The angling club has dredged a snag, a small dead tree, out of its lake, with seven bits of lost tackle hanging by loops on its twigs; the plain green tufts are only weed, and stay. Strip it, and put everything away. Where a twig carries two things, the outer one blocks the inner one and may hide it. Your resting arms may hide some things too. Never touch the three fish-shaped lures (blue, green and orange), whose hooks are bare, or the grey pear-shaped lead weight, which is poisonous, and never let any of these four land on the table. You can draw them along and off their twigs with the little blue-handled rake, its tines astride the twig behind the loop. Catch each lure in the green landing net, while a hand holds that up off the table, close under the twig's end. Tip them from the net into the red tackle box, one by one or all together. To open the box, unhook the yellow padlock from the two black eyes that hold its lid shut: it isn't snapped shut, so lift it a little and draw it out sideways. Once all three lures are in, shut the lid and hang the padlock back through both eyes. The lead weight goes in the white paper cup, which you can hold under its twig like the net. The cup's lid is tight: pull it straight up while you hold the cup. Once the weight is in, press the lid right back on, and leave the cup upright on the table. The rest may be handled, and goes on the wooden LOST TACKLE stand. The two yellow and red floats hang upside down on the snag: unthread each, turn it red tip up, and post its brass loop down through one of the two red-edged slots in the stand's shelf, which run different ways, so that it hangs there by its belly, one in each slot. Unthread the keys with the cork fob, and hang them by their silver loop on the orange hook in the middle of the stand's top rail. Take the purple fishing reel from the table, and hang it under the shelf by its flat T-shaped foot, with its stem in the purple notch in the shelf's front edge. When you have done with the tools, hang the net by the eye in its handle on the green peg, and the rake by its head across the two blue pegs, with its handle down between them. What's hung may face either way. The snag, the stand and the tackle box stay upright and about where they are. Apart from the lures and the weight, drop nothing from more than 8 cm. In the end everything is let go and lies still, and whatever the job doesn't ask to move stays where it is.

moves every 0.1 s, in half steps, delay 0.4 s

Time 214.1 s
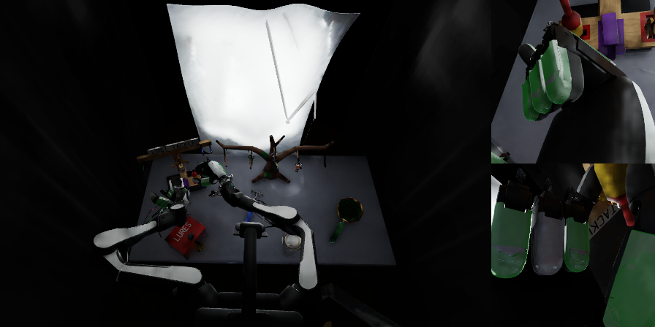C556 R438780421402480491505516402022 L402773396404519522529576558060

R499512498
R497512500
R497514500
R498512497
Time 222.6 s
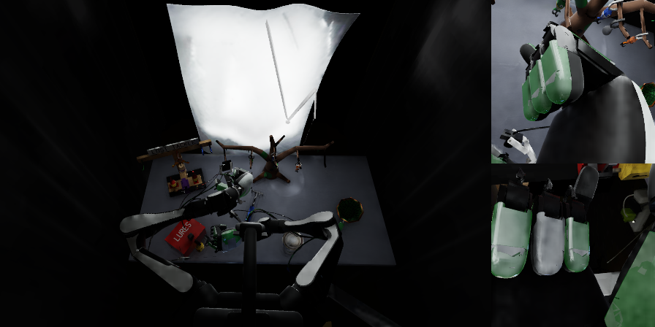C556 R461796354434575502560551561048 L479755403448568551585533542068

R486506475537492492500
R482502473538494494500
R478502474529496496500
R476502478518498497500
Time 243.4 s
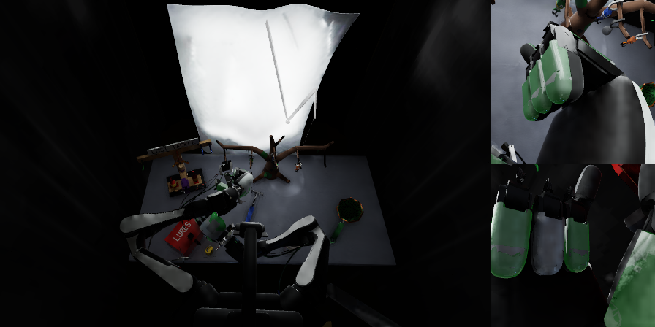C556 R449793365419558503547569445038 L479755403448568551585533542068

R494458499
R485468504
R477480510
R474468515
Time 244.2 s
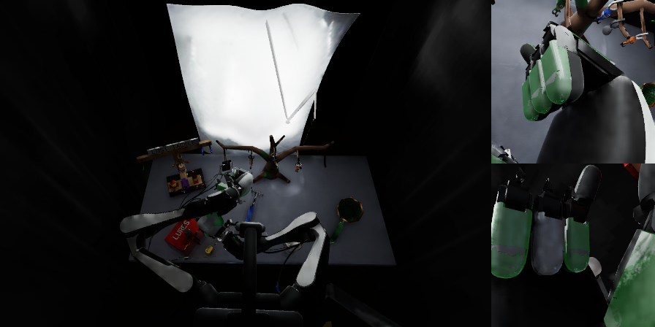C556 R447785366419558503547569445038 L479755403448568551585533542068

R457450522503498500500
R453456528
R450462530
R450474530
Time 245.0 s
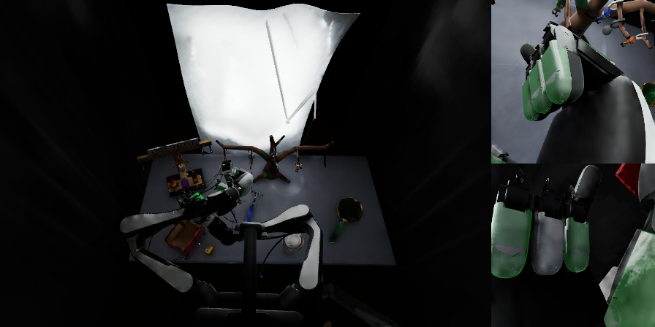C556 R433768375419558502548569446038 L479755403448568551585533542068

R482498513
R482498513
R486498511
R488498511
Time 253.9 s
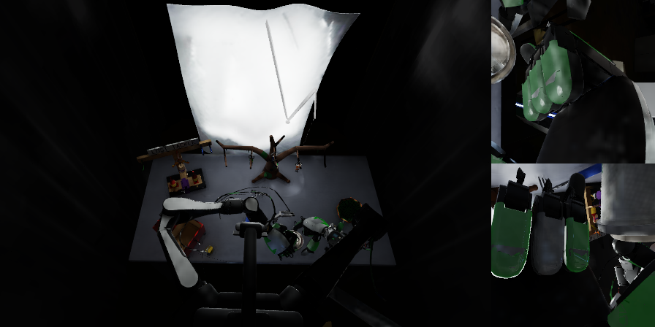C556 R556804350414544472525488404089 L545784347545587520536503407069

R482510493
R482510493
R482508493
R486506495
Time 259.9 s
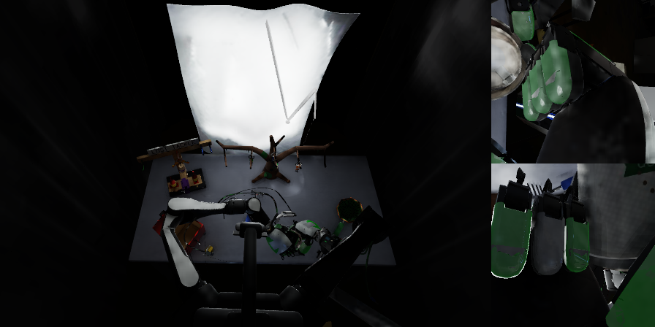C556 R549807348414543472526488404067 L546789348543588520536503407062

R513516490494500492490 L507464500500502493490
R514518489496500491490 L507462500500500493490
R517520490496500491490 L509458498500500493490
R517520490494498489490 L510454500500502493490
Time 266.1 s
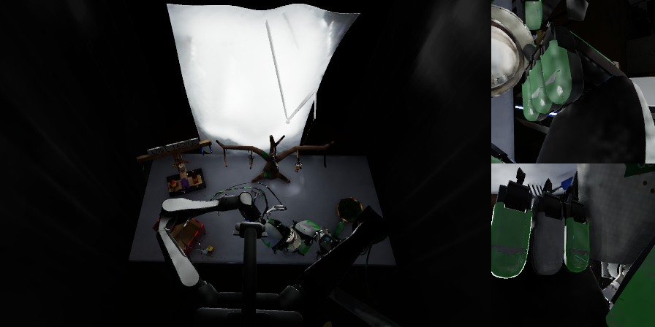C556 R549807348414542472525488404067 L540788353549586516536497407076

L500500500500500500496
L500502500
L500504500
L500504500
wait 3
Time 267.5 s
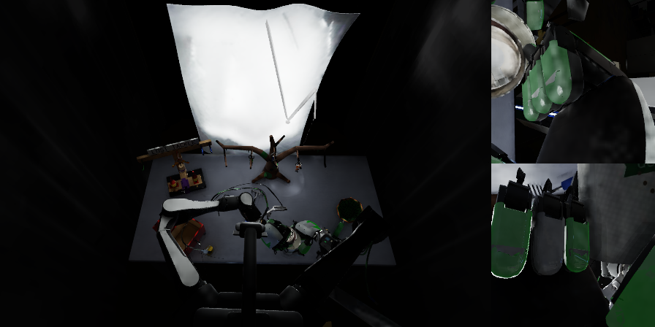C556 R549807348414542472525488404067 L540789353549586516536497407076

hold
hold
L500500500500500500494
L500500500500500500494
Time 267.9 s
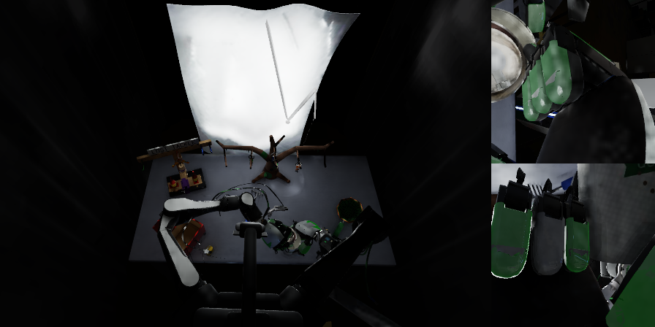C556 R549807348414542472525488404067 L541789353549586516536497407076

L500500500500500500488
L500500500500500500488
L500500500500500500488
L500500500500500500488
L500500500499500498488
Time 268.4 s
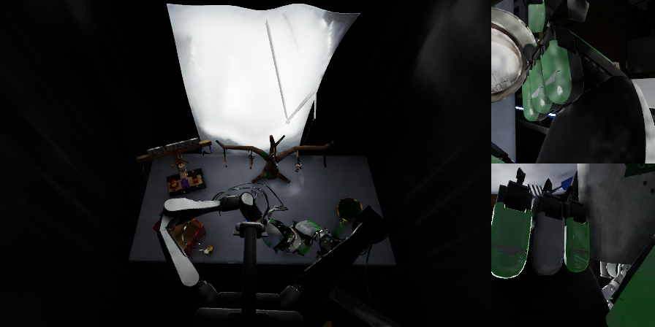C556 R549807348414542472525488404067 L541789353549586516536497407071

L500500500499502498488
L500500500498500501494
L500500500500500500494
L500500500500500500494
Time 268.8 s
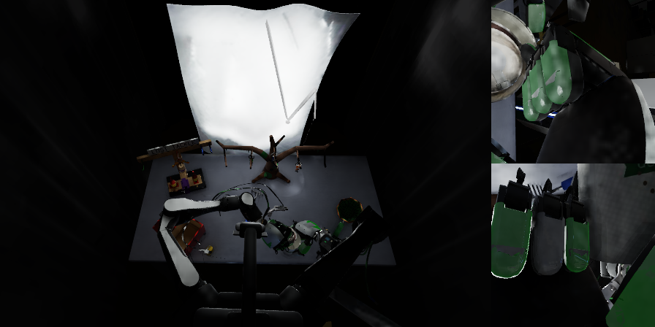C556 R549807348414542472525488404067 L541789353549585516536497407062

L500500500500500500504
hold
hold
L499494498
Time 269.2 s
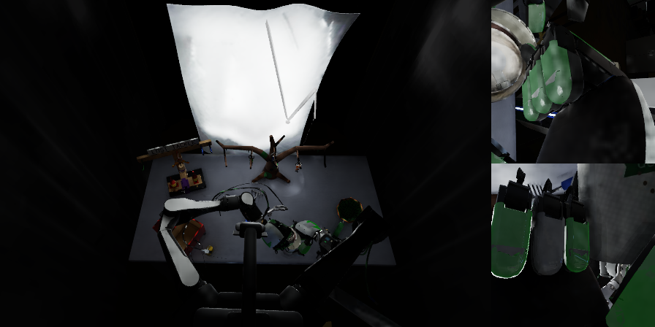C556 R549807348414542472525488404067 L541789353550585515535496407062

L499488498
L500484500
L501480502
L500486503
L498492501
L498496501
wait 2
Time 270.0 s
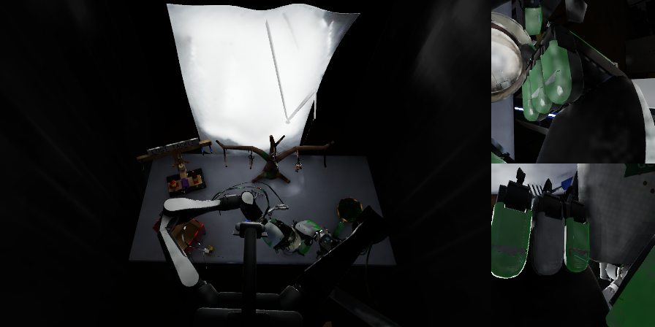C556 R549807348414542472525488404067 L542787354550585515535496407062

hold
hold
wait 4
L499488498
L499476498
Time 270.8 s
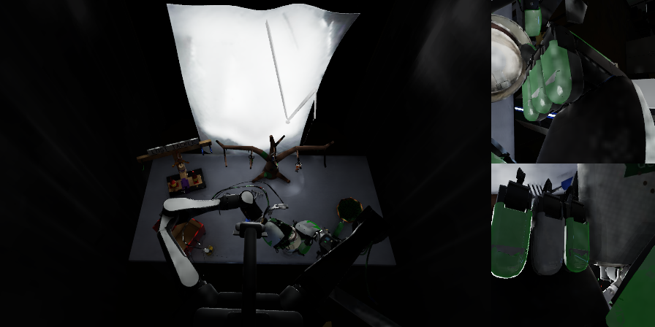C556 R549807348414542472525488404067 L542786354550585516536497407062

L470480507501498502500
L442490513502496503500
L450500513501496504500
L444508515504496505500
L435512514505496504500
L449510508
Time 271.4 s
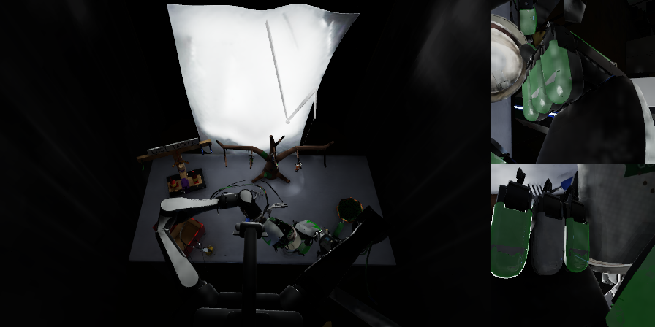C556 R549807348414542472525488404067 L539783354549586516536497407062

L453530508503500500500
L457550502503506498500
L466542498
L471550502
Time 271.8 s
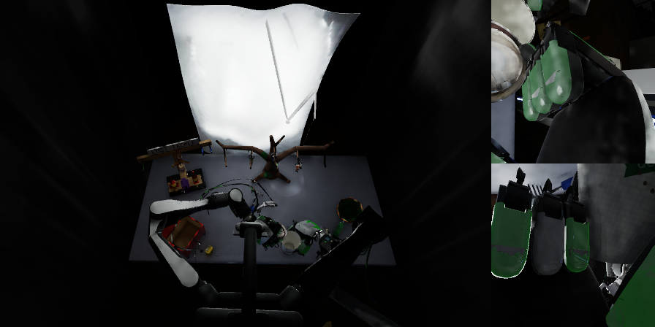C556 R549807348414542472525488404067 L528784356547586519538500407062

L477558502
L482552499
L482554499
L485556496
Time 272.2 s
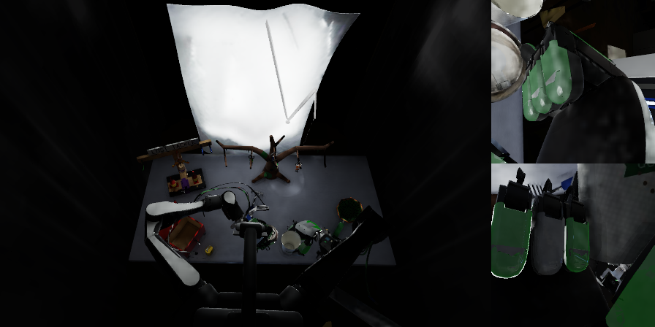C556 R549807348414542472525488404067 L522791355548585518534501406062

L486550495
L486548495
L493540498500500503500
L492542496
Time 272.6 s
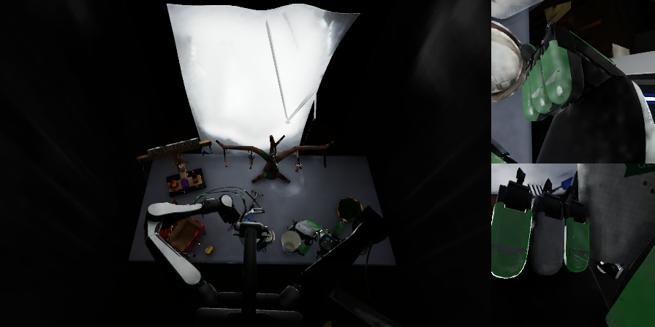C556 R549807348414542472525488404067 L518800356549585519535501406062

L495536496
L498526497
L499522498
L500518497
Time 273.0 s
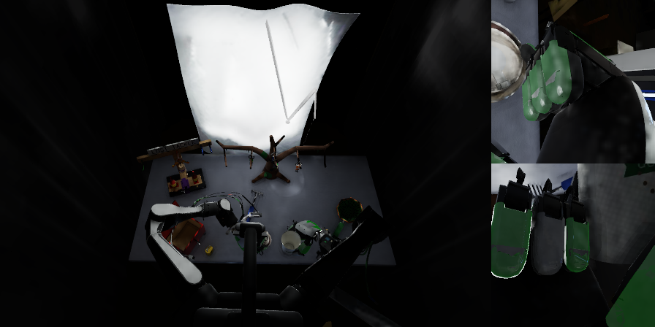C556 R549807348414542472525488404067 L515808355547586519535501406062

L502518499
L502518499
L502518499
L502518499
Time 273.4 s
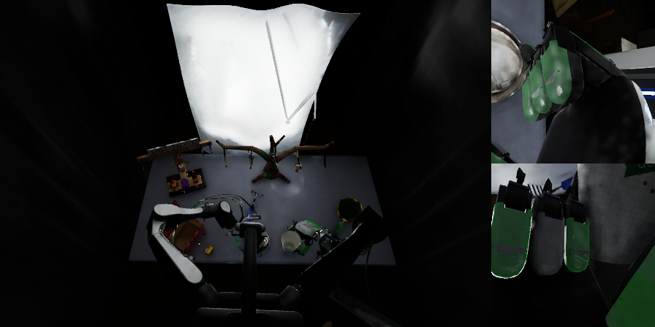C556 R549807348414542472525488404067 L515812355547586519534502406062

L503512498
L502506499
L502504499
hold
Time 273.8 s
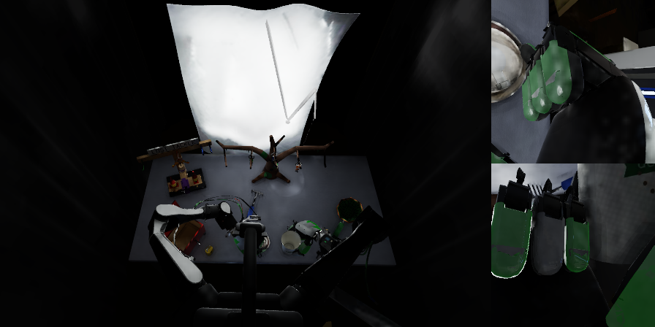C556 R549807348414542472525488404067 L514815355547586519534502406062

hold
hold
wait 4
L500500500500498500519
L500500500500498500519
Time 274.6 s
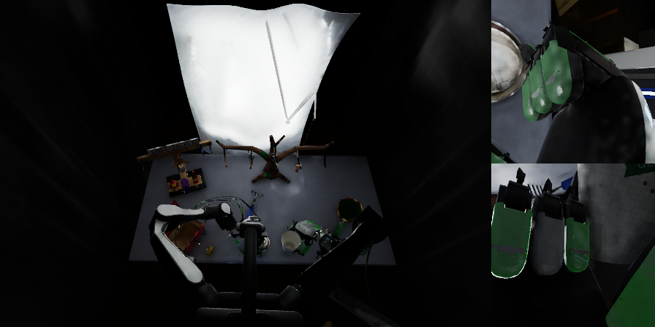C556 R549807348414542472525488404067 L515817355547587519534502406061

L500500500500500500513
L500500500500500500509
L500498500500500500507
L499498498500500500506
L498498501500500500505
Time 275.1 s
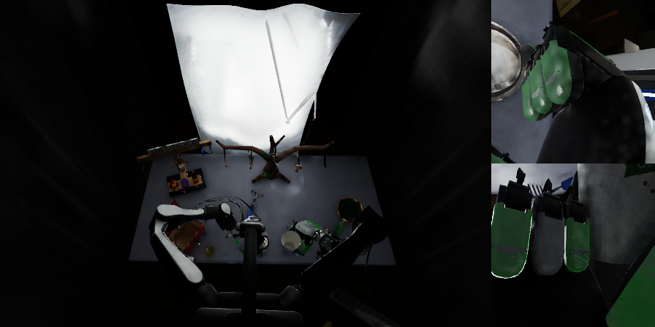C556 R549807348414542472525488404067 L515817355546587519535502406066

L498500501500500500505
L500500500500500500505
L500500500500500500505
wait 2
L499478498
L499454498
L492450529495488504496
L482460559492476509500
L482480549495482506500
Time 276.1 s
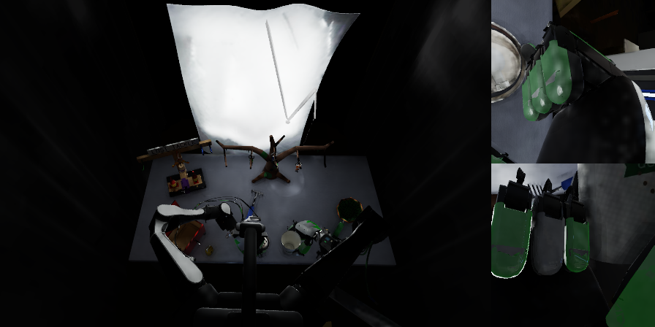C556 R549807348414542472525488404067 L515817355546587519535502407070

L481486552495480506500
L479490556488474511500
L480488560486468511492
L480490563486468511492
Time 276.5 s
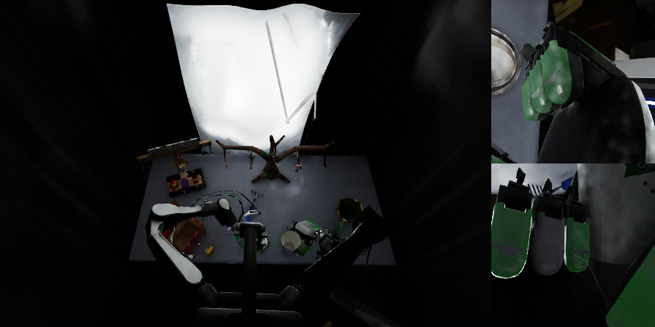C556 R549807348414542472525488404067 L514809359542589518543498410070

L481492554484470512489
L486492551484470512492
L489492546483470510490
L491494542481470512493
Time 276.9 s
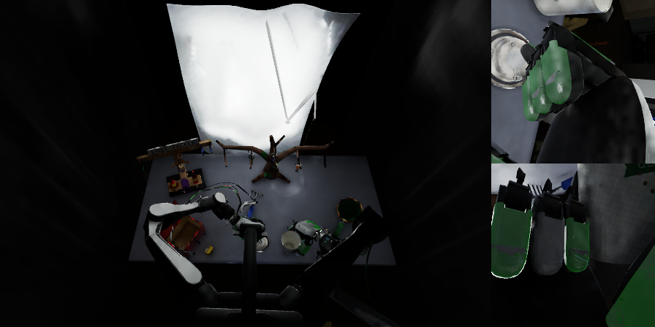C556 R549807348414542472525488404067 L510808368532593516558494419067

L493494540482472513492
L496490541484472512495
L494490542486472511500
L492490539489476508500
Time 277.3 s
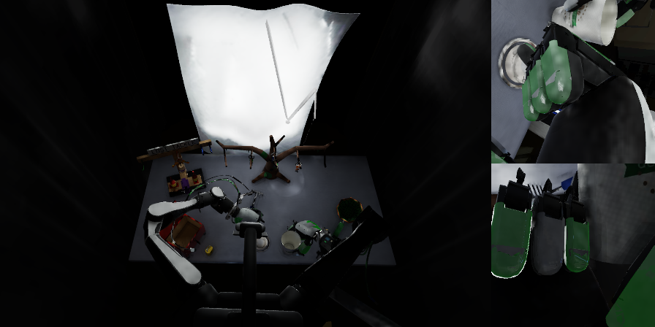C556 R549807348414542472525488404067 L508807377521598508574490433055

L492492533492480506500
L495496526495484504500
L496500521494488502500
L493502518494490502500
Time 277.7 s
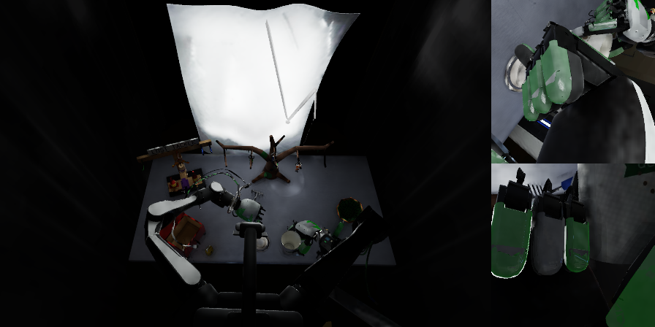C556 R549807348414542472525488404067 L505806384511599498586490450050

L495504516497490502500
L495504516497492502500
L496504515496492501500
L497502512496492501500
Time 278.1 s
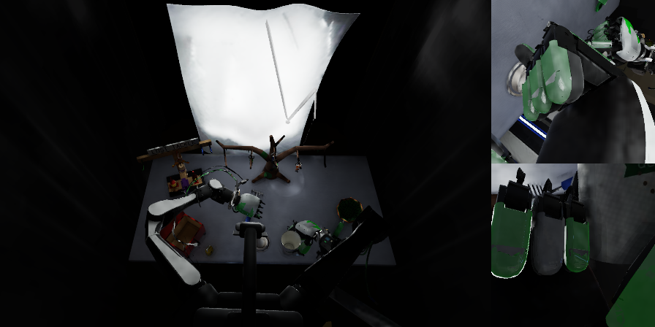C556 R549807348414542472525488404067 L504806388509599495591490460050

L498500507
hold
hold
hold
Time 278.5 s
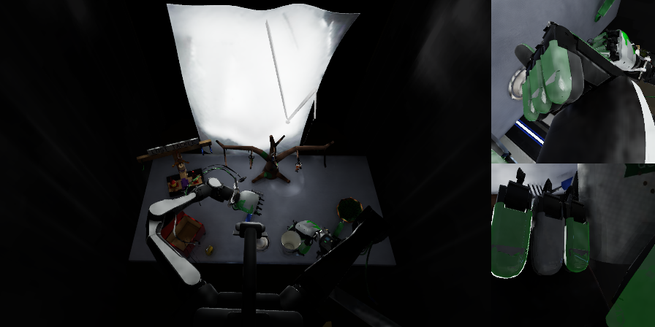C556 R549807348414542472525488404067 L503806391508599493593490465049

hold
L502518499
L502532499
L500538497
L503532498
L503524498
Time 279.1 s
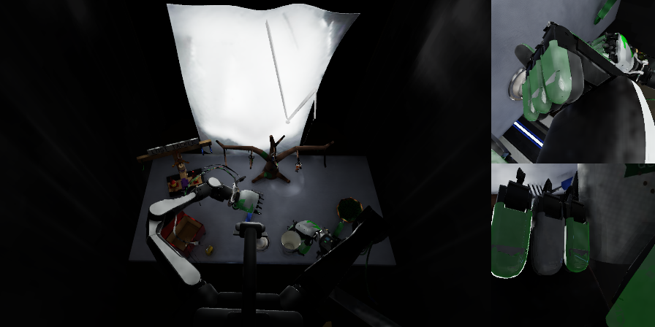C556 R549807348414542472525488404067 L503807392508599492594490467049

L503520498
L500518497
L502516499
L503516498
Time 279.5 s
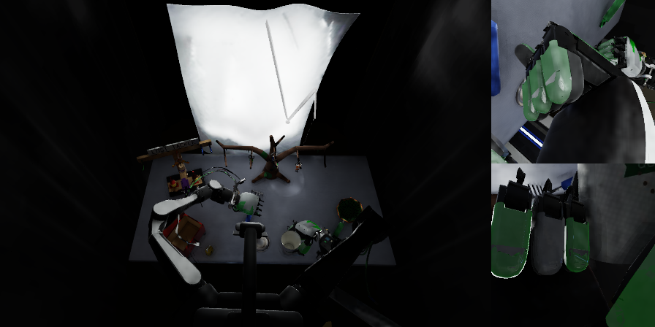C556 R549807348414542472525488404067 L503812392508599492594490467049

L502516499
L500512497
L500506497
hold
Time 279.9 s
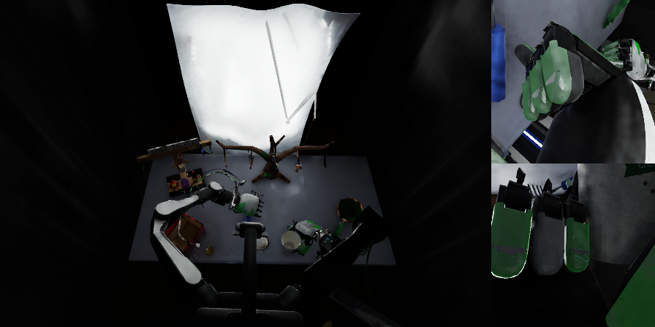C556 R549807348414542472525488404067 L503816392508599492594490467049

hold
hold
L500500500500502500460
L500500500501502502460
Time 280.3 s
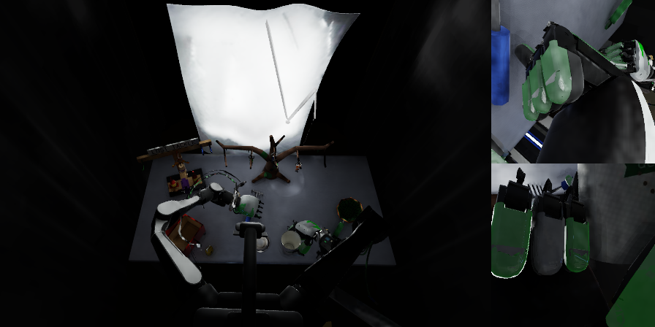C556 R549807348414542472525488404067 L503817391507599492594490467049

L500500500501500502465
L500500500500500500484
L498500501500500500484
L498500501500500500484
hold
